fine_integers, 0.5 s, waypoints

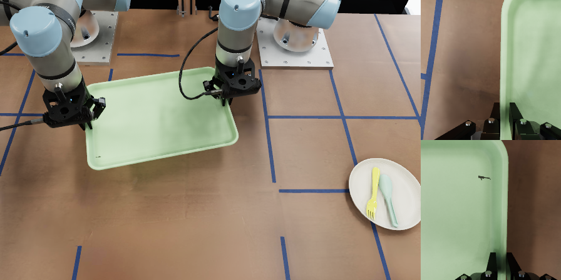R 408 -251 99, 0 0 -100, 21 -98 0, 12. L 329 108 100, -1 1 -100, 21 -98 -1, 12. Camera 857 17 801, -50 6 -87, 2 100 5
40846,-25120,9926,-31227,-3384,70,1187,32877,10833,9994,-31173,-3356,77,1217

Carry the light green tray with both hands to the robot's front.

45278,-18708,8921,-31249,-3372,33,31,37184,17238,9051,-31187,-3353,12,2
